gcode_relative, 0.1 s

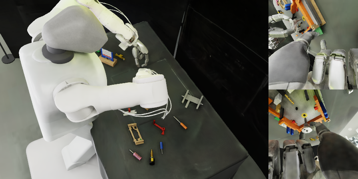R 402 13 97, 0 20 -98, -85 -52 -11, 26, tips -49 -79 197, -46 -112 198, -27 -77 97, -8 -79 92, 11 -86 81. L 469 130 88, -33 -50 -80, 88 13 -45, 20, tips -46 79 194, -46 107 193, -27 78 98, -5 79 94, 13 85 84. Camera -59 -776 1223, 29 53 -80, 89 -46 1

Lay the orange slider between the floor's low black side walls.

T1 G91 G1 X-0.5 Y-0.1 Z-1.1 A0.0 B0.0 C0.0 S0.0
T2 G91 G1 X0.0 Y0.0 Z0.0 A0.0 B0.0 C0.0 S22.6
